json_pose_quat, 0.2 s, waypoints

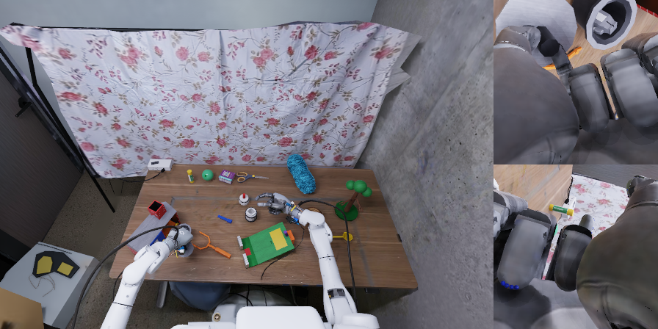R 595 3 217, -20 98 -6, -82 -13 56, 47, tips -62 -140 231, -59 -196 231, -26 -143 131, -7 -150 124, 12 -154 121. L 410 346 121, 6 25 -97, 97 -25 0, 13, tips -50 153 224, -51 176 225, -20 146 129, -1 149 124, 18 153 119. Camera -65 66 1251, 66 -1 -75, 0 -100 0
{"right": {"position": [0.595, 0.003, 0.217], "rotation": [0.257, -0.403, 0.607, 0.635], "gripper": 0.047, "thumb": [-0.062, -0.140, 0.231], "index": [-0.059, -0.196, 0.231], "middle": [-0.026, -0.143, 0.131], "ring": [-0.007, -0.150, 0.124], "little": [0.012, -0.154, 0.121]}, "left": {"position": [0.410, 0.346, 0.121], "rotation": [0.079, -0.784, -0.608, -0.100], "gripper": 0.013, "thumb": [-0.050, 0.153, 0.224], "index": [-0.051, 0.176, 0.225], "middle": [-0.020, 0.146, 0.129], "ring": [-0.001, 0.149, 0.124], "little": [0.018, 0.153, 0.119]}}

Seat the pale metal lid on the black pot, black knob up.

{"right": {"rotation": [0.258, -0.404, 0.606, 0.635], "gripper": 0.048, "thumb": [-0.061, -0.141, 0.231], "middle": [-0.026, -0.142, 0.131]}, "left": {"position": [0.442, 0.357, 0.137], "rotation": [0.079, -0.784, -0.608, -0.099], "gripper": 0.000, "index": [-0.051, 0.175, 0.225]}}
